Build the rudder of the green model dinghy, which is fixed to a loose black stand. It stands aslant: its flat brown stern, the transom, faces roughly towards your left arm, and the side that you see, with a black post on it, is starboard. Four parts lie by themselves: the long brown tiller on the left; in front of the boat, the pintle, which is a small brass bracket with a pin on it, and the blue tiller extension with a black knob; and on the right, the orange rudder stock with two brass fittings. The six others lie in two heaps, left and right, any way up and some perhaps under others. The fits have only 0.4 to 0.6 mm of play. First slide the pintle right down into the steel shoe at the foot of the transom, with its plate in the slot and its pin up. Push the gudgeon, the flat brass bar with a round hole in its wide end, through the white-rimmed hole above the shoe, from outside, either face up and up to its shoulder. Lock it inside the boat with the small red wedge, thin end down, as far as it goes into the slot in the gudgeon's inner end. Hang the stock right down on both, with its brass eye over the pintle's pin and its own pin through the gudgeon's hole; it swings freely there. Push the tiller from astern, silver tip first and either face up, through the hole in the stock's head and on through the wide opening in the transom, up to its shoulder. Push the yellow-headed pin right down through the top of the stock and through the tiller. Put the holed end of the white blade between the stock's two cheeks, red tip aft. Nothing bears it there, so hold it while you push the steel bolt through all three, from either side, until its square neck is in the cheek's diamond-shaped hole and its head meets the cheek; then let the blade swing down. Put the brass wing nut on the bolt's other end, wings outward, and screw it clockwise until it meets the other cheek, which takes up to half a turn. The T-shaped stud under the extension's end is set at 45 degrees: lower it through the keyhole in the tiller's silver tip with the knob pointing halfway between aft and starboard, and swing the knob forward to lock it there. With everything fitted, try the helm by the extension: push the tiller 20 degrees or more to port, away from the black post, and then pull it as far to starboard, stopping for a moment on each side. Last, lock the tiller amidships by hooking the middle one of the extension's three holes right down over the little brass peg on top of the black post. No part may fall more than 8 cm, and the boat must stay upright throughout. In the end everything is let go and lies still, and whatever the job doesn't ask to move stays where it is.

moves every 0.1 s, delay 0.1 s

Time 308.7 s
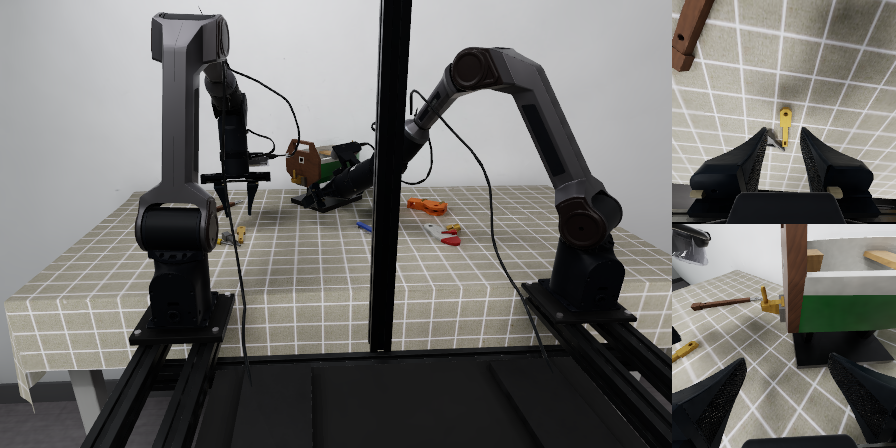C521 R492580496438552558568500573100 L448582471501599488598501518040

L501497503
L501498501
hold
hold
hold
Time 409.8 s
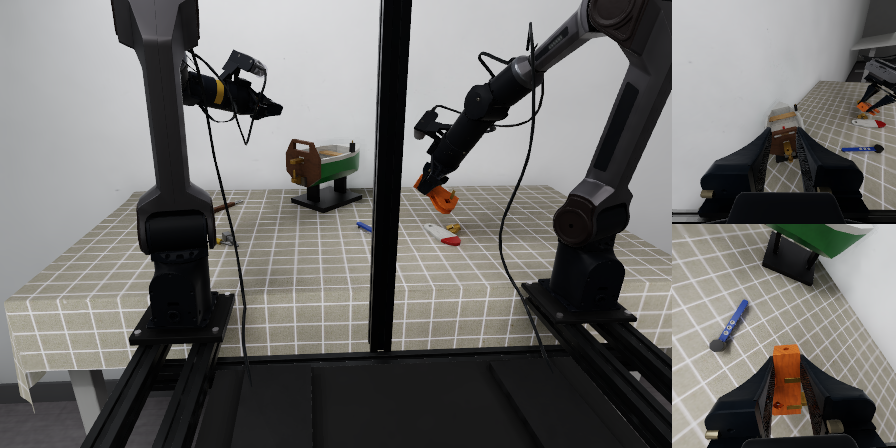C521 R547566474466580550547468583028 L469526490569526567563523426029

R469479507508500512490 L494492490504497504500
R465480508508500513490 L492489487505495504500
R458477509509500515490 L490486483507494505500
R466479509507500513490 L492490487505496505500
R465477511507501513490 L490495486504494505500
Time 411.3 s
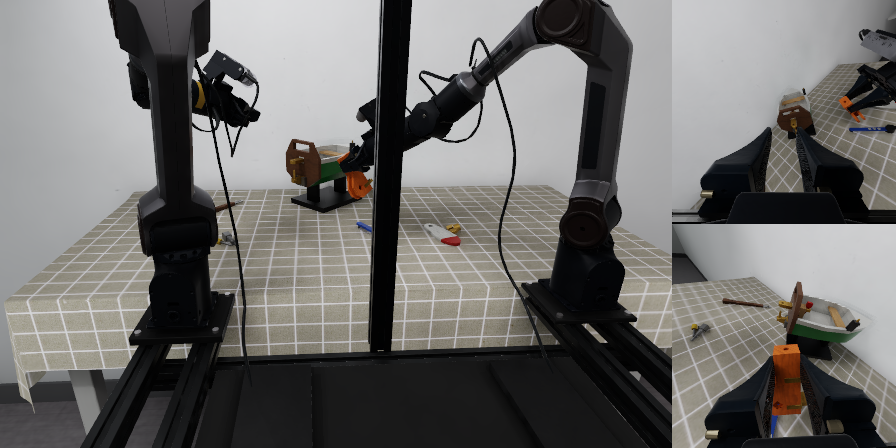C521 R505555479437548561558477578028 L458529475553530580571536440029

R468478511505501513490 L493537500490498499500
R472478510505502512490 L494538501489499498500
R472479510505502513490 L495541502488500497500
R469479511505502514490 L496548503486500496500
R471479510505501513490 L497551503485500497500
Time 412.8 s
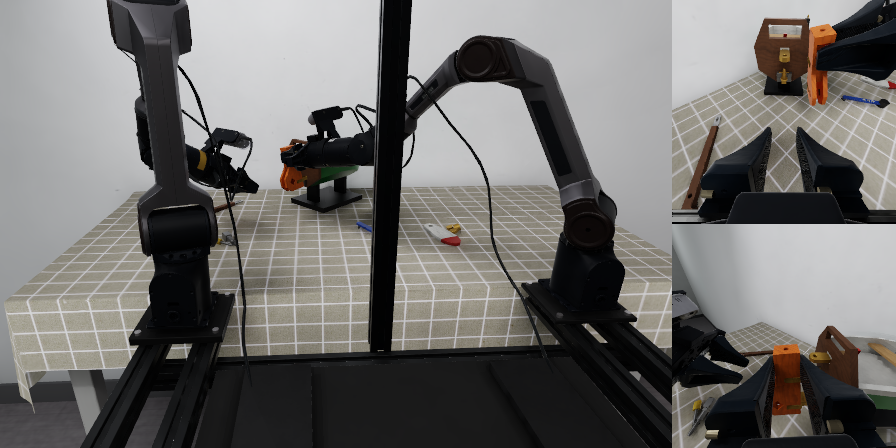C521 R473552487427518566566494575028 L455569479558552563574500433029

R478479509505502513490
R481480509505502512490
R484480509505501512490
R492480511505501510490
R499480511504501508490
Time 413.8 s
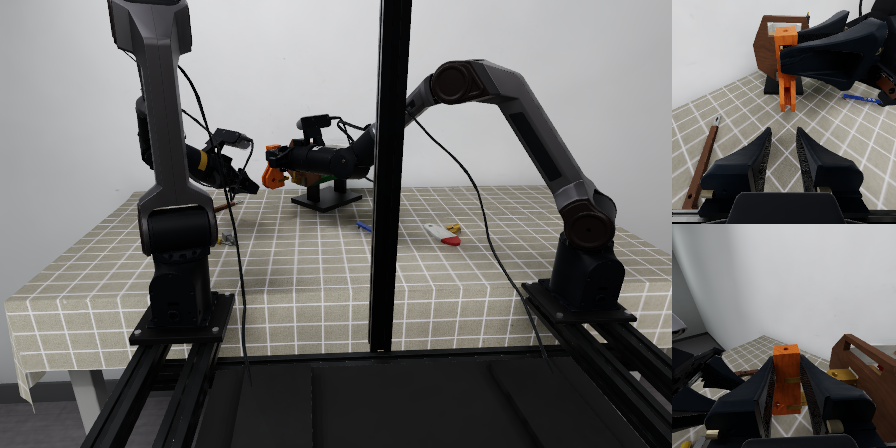C521 R466553492426507567567501574028 L455569479557553563574500432029

R505479509504501504490
R504479507505501504490
R503480505504501504490
R502480505504501504490
R502480505504501504490
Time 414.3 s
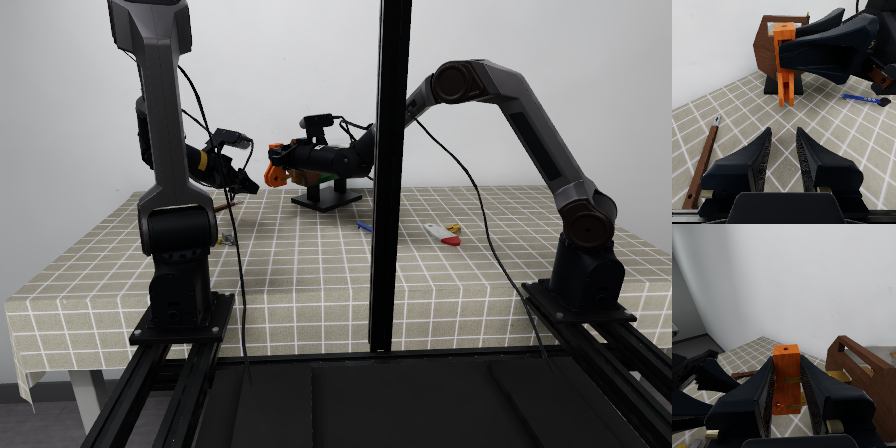C521 R467552493426506567567502574028 L455569479557553563574500432029

R502480505504501504490
R502482504504501504490
R501484503503501503490
R500488501
R500493501
hold
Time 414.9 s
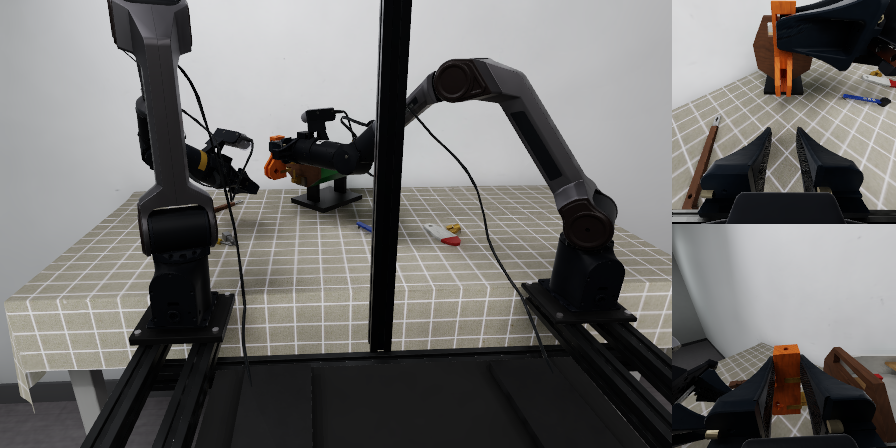C521 R467548495426501568568502574028 L455569479557553563574500432029

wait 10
R501501501
R503501502500499500490
R505501504
R506502504
R506502504
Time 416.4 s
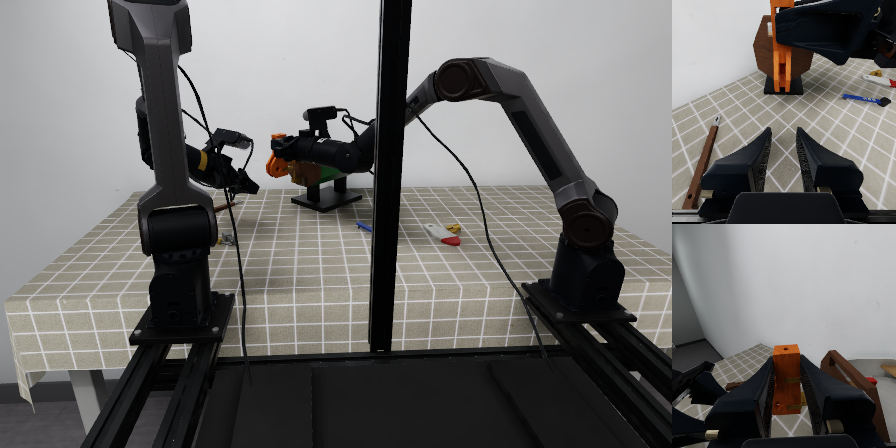C521 R468547496427501568568501573028 L455569479557553563574500432029

R506502503
R505501503
R504500502
R502500500
R501500498
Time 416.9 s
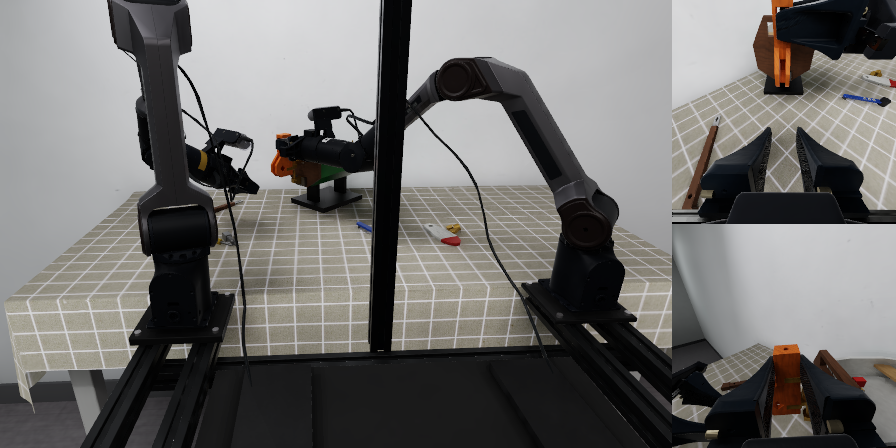C521 R471548499427501568568501573028 L455569479557553563574500432029

R500501497
R500501497
R500501497
R500501497
R500501498
hold
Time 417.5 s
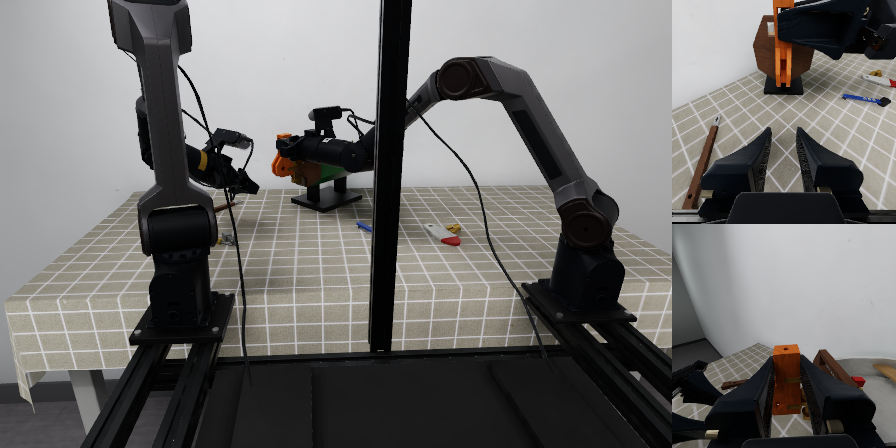C521 R471548498426501568568501574028 L455569479557553563574500432029

hold
hold
hold
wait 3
R499502499500500501490
R498505497
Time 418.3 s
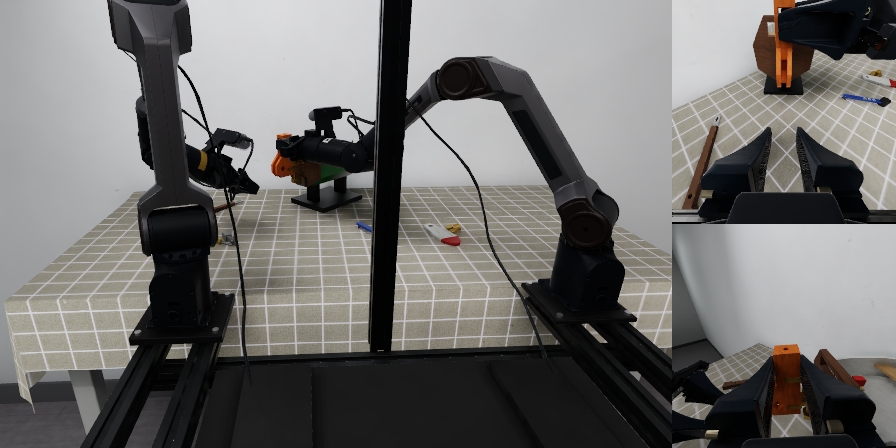C521 R471548498426501567567502574028 L455569479557553563574500432029

R498505497
R498506497
R497507498
R497508498
R497508497
R497509497
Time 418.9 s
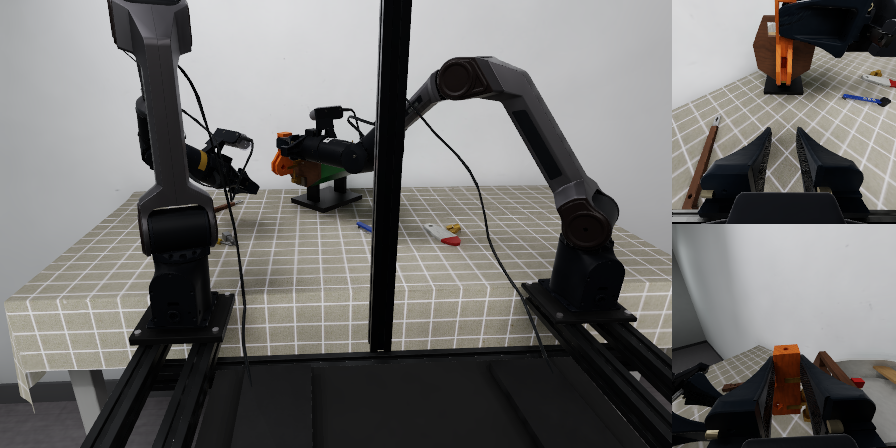C521 R471547498426499568568502574028 L455569479557553563574500432029

R498508498
R499507499
R499505499
R499505499
R499505498
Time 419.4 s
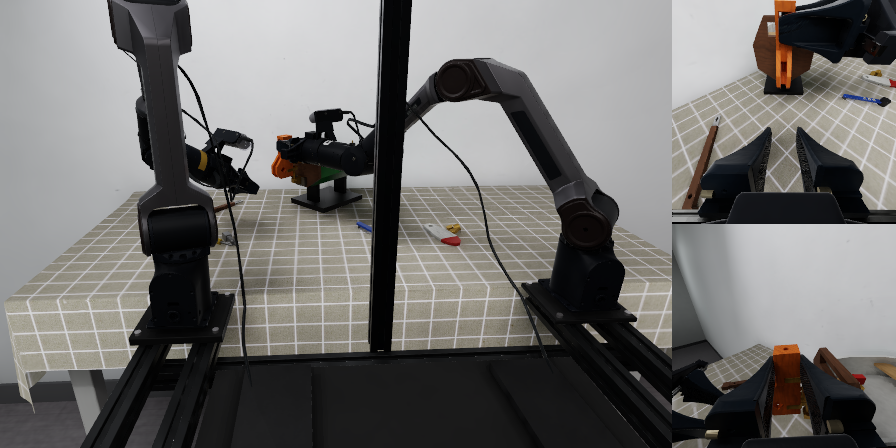C521 R471549498426500568568501574028 L455569479557553563574500432029

R499505498
R500504500
R500504502
R501503502
R501503501
R500503498
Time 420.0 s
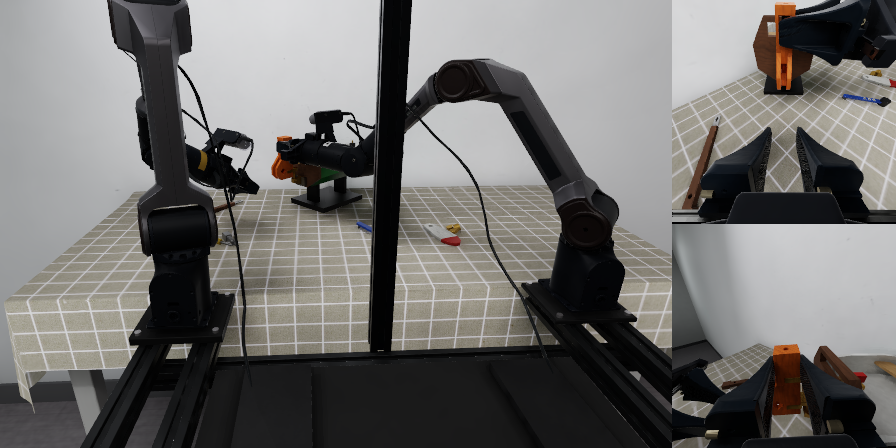C521 R471549498426500568568502574028 L455569479557553563574500432029

R499503497
R498503497
R498504498
R498503499
R499503499
R499503499
R499503499
R499503499
R499503499
R499503500
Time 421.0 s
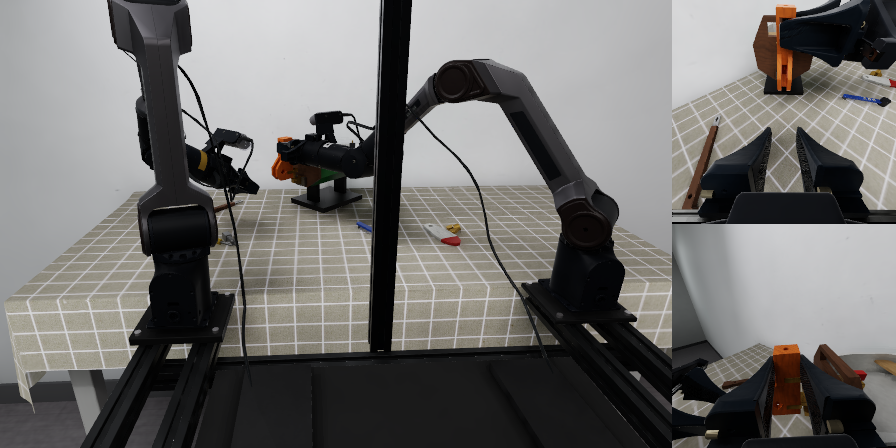C521 R471550498426500568568502574028 L455569479557553563574500432029

R499502500
R499502500
hold
hold
hold
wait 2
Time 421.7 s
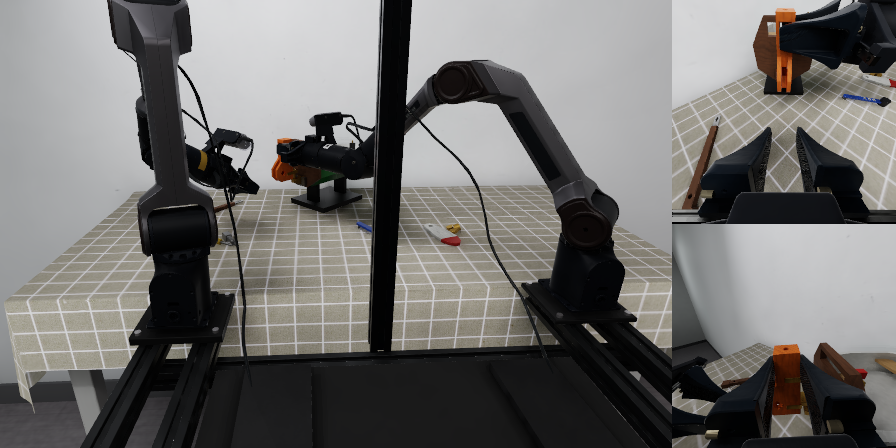C521 R471550498426500568568502574028 L455569479557553563574500432029

hold
R500500500
R499501500
R499502500
R499503499
R500502501
R501501503
R502500502
R503500502
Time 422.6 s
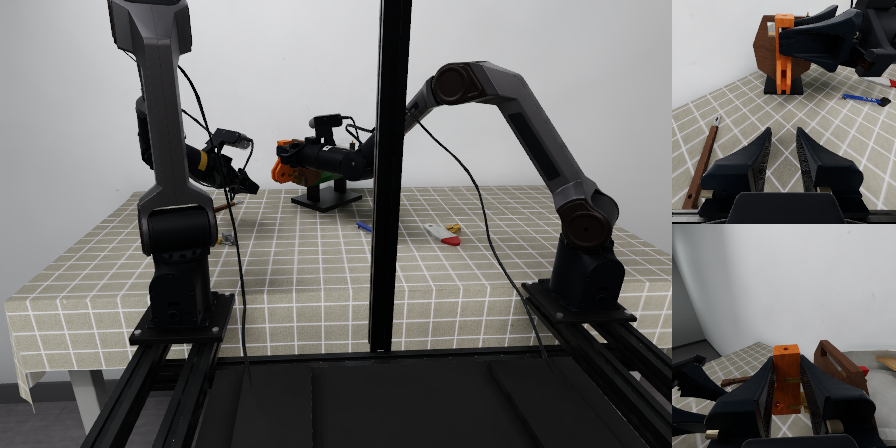C521 R471551498427500568568502573028 L455569479557553563574500432029

R501501500
R499502498
R499504498
R500505499
R500507499
R500507499
R500504499
R500503499
R500502499
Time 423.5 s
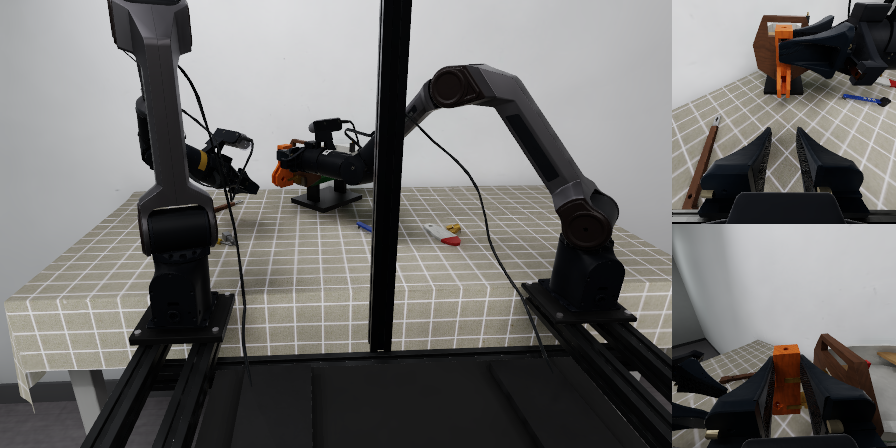C521 R471554498427501568568502573028 L455569479557553563574500432029

R500502499
R500502499
R500502499
R500502499
R500502499
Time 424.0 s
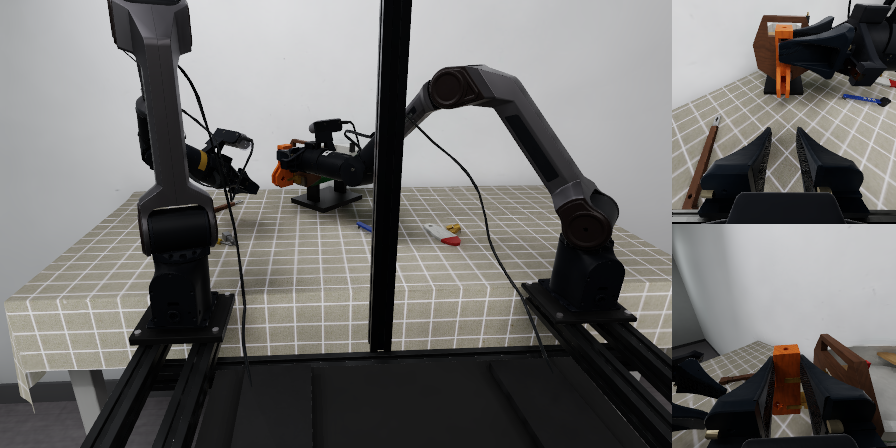C521 R471554498427500568568502573028 L455569479557553563574500432029

hold
hold
hold
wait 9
R500500500499500500514 L496498501503497504500
R500498500500500500514 L492497502505494508500
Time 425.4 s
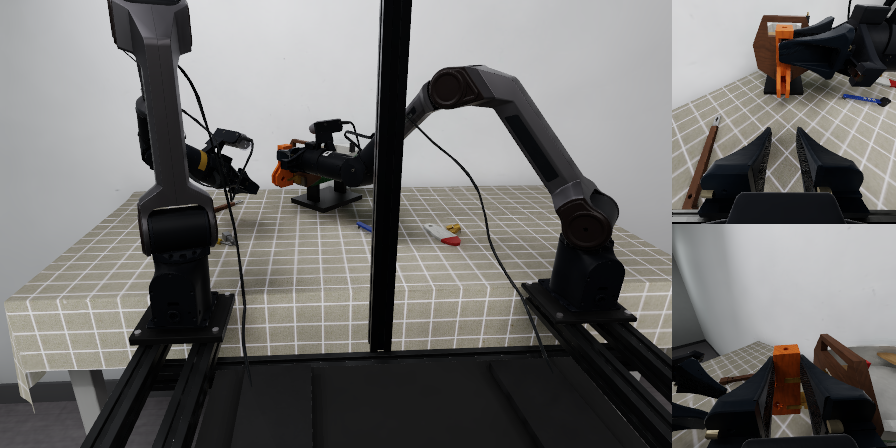C521 R471554498427499568568502573029 L455569479557553563574501433029

R500498501500500500511 L488496502507491514500
R501498502 L485496501508489516500
R503498501 L482498501507488519500
R505499500 L480498501506488520500
R511498494 L479499500504488521500
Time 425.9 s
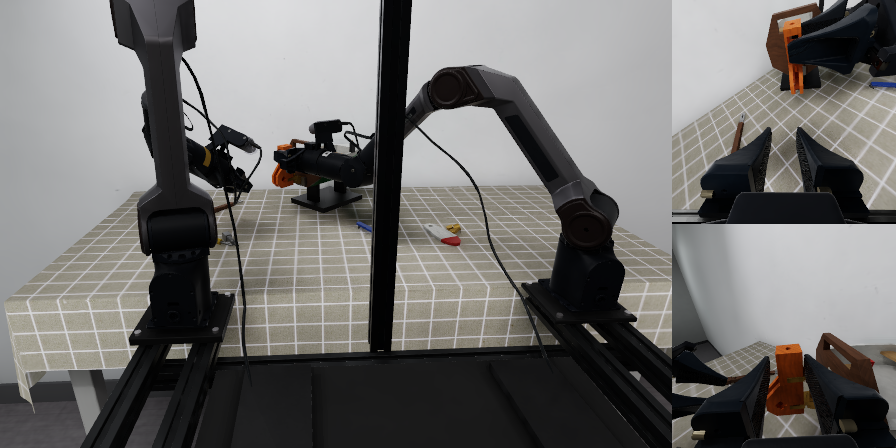C521 R471554497426500567567503574040 L450568480538556573578524442029

R517497488 L478500499503488521500
R520496485 L476501499500488521500
R521492484 L475502499498488521500
R514489491 L473503498494488520500
R508487497502501502500 L472504498491488520500
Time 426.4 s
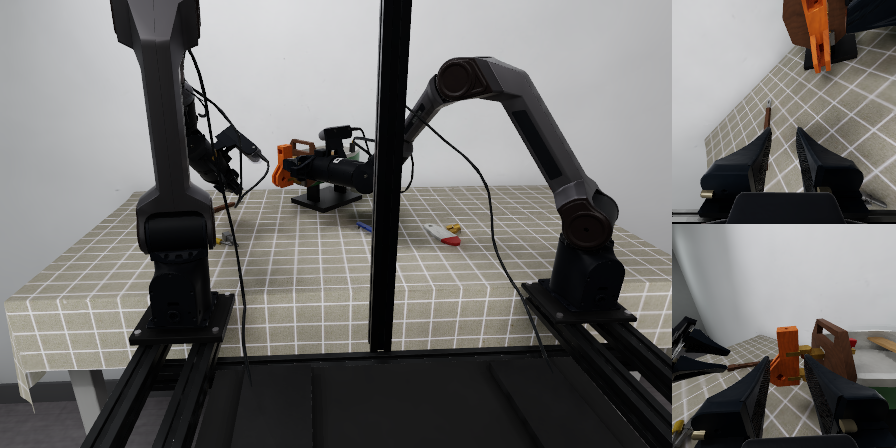C521 R477557491426503567567503574040 L441568481509562578573549453029

R504487502 L471504499488488517500
R503488502 L471504500485489515500
R503489503 L470506499482488509500
R503490503 L470510497479488506500
R502492502 L474514496477490499500
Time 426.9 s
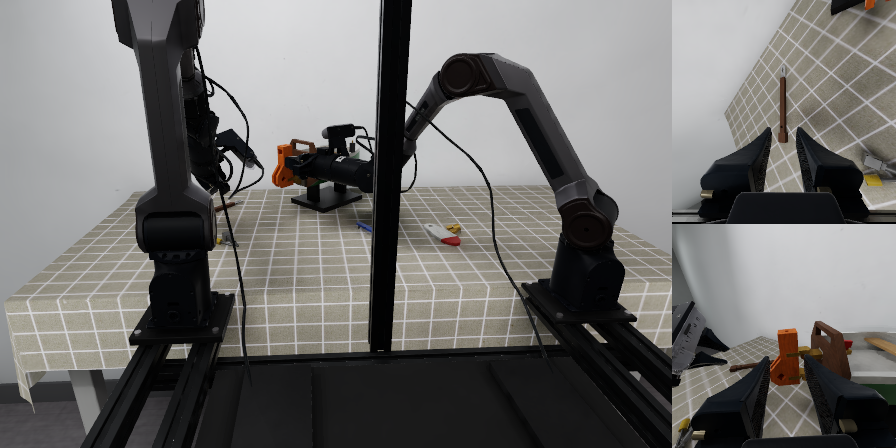C521 R478556491426502567567504574040 L429569481482575564567557453029

R501495501 L476515495477490494500
R501497501 L478515495479492489500
R501498501 L480515495481493485500
R501499501 L483515496484494483512
L486514497486496482512
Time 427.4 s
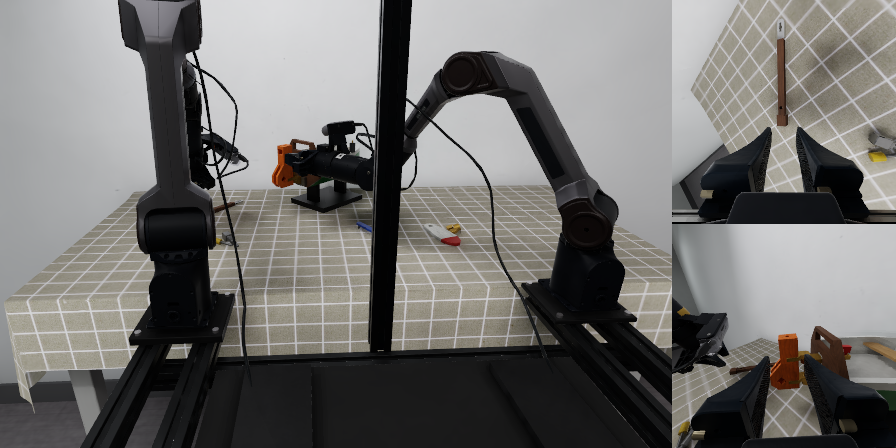C521 R478554491426500567567503574040 L420575481485591537577535447032

L492509497491497487506
L494508497494498487500
L494507498495498487500
L495506498496499489500
L496505498497499490500
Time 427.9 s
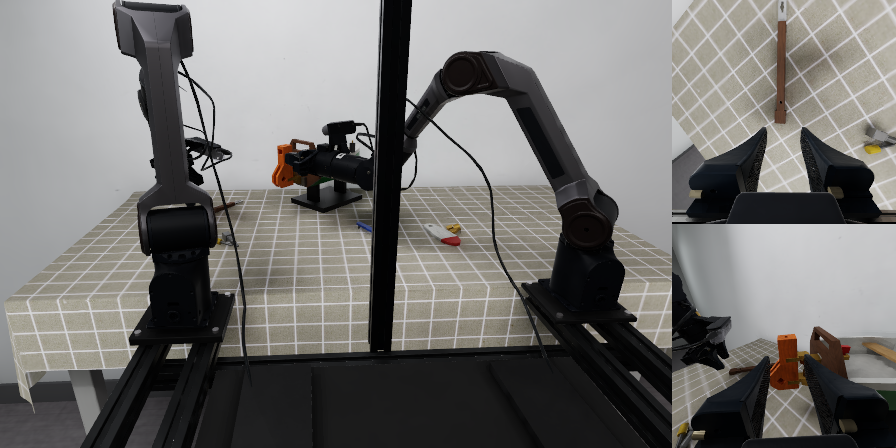C521 R478554491426500567567503574040 L415578481501596527584514447040

L497505498498499489500
L496505499498499489500
L495505499498499489500
L496505500498499488500
L498504499499499491500
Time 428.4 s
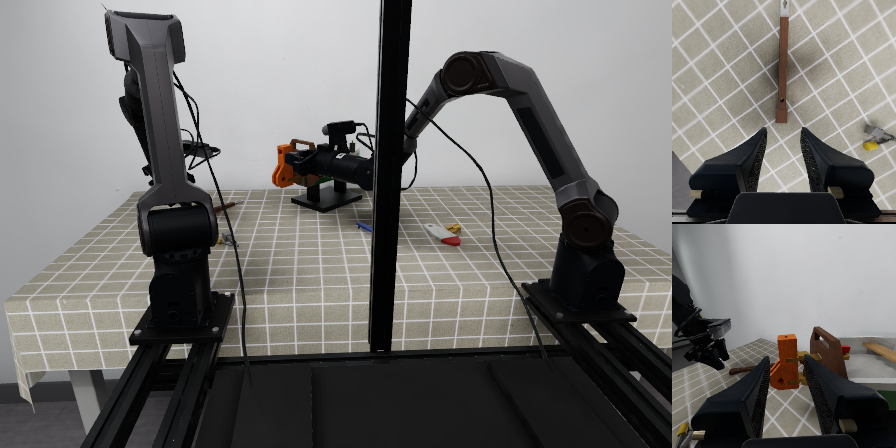C521 R478554491426500567567503574041 L413581481513596524585502447040

L500501499500499495500
hold
hold
hold
hold
hold
